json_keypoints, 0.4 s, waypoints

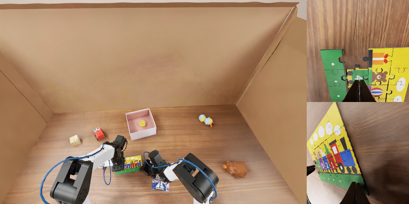R 258 33 14, 26 68 -68, -27 -63 -73, 2. L 278 161 23, 1 -1 -100, 100 9 1, 3. Camera -47 -32 909, 70 -3 -72, -6 -100 -1
{"right": {"points": [227.0, -49.5, 95.7, 261.1, 39.3, 21.7, 255.4, 25.7, 5.9]}, "left": {"points": [276.9, 161.6, 143.3, 288.9, 162.0, 23.4, 266.2, 160.0, 23.3]}}

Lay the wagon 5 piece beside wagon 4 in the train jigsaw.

{"right": {"points": [226.3, -49.9, 92.9, 261.4, 37.8, 18.0, 254.9, 23.2, 1.5]}, "left": {"points": [275.8, 161.2, 151.2, 291.1, 160.7, 31.7, 268.8, 158.8, 30.9]}}
